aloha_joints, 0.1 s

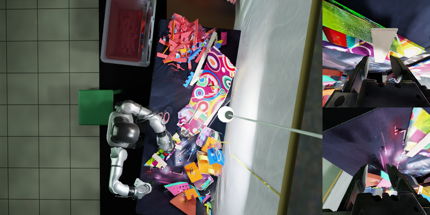R joints -51 -107 62 2 -60 -47 10, 217 -352 94, 25 -7 -96, 27 96 0, 42. L joints -99 1 -108 44 27 -17 -48, 327 -81 17, 41 -7 -91, 18 98 1, 46. Camera 258 211 2006, -3 -2 -100, 99 16 -3
[-1.730, 0.011, -1.886, 0.767, 0.469, -0.296, -0.840, 0.57, -0.894, -1.859, 1.078, 0.037, -1.048, -0.824, 0.166, 0.51]

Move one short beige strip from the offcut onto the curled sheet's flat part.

[-1.731, 0.015, -1.886, 0.761, 0.469, -0.296, -0.840, 0.56, -0.893, -1.859, 1.078, 0.037, -1.048, -0.824, 0.166, 0.52]
